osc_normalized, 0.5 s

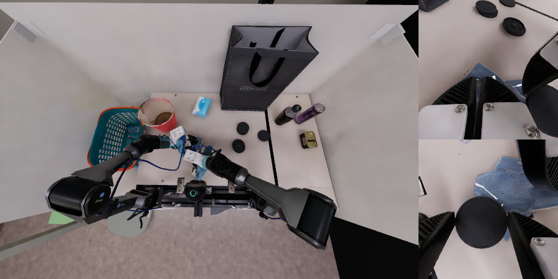R 175 34 57, 13 38 -92, 94 -34 0, 73. L 284 56 62, 21 -77 -60, -91 -38 18, 6. Camera 110 -25 690, 28 0 -96, 1 -100 0

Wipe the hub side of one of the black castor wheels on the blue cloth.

[-0.003, -0.002, -0.015, 0.000, 0.000, 0.000, -0.16, -0.017, 0.001, -0.009, 0.000, 0.000, 0.000, 0.88]
